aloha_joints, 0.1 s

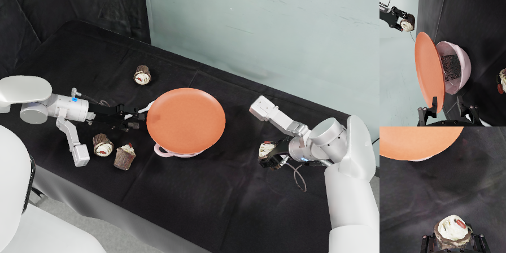R joints 61 53 -62 -79 13 31 62, 516 -232 125, 22 39 -89, 95 -27 12, 50. L joints -63 67 94 -104 28 -12 -1, 432 133 136, 50 -73 -47, -29 37 -88, 37. Camera 73 -227 871, 47 25 -84, 47 -88 0
[-1.098, 1.169, 1.641, -1.820, 0.481, -0.217, -0.017, 0.51, 1.060, 0.929, -1.077, -1.383, 0.224, 0.536, 1.078, 0.70]

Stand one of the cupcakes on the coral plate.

[-1.139, 1.210, 1.624, -1.919, 0.377, -0.113, -0.220, 0.75, 0.986, 0.925, -0.971, -1.366, 0.395, 0.403, 1.047, 0.53]
